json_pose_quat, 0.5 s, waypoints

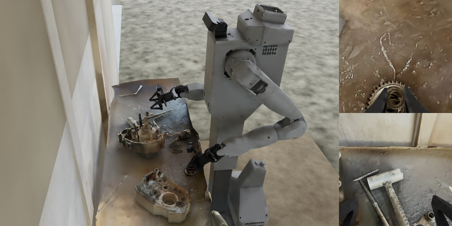R 444 -243 147, 93 1 -38, 1 -100 1, 89. L 271 256 28, 68 -22 -70, -44 -89 -15, 20. Camera 518 1582 1319, -9 -82 -56, -99 10 0
{"right": {"position": [0.444, -0.243, 0.147], "rotation": [0.001, -0.829, -0.008, -0.559], "gripper": 0.089}, "left": {"position": [0.271, 0.256, 0.028], "rotation": [0.019, 0.891, -0.237, 0.387], "gripper": 0.020}}

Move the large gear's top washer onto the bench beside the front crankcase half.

{"left": {"position": [0.274, 0.247, 0.055], "rotation": [0.018, 0.891, -0.237, 0.387], "gripper": 0.017}}
